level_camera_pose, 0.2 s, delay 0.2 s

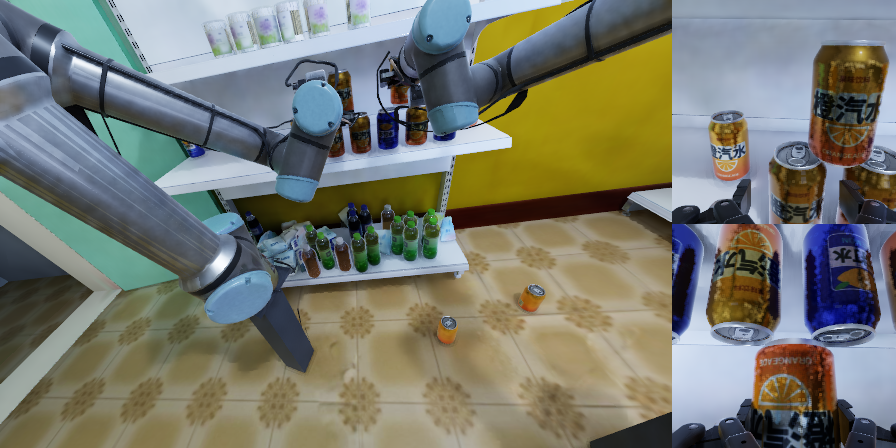R 167 104 730, 2 35 94, -100 0 3, 67. L -52 164 666, -3 32 95, 100 0 4, 74. Camera 997, -11 61 79, 99 17 0
R542526432502535594400500503067 L487541417497532595600500504074

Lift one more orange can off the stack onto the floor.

R543525432502534594400500503026 L487541417497532595600500504073
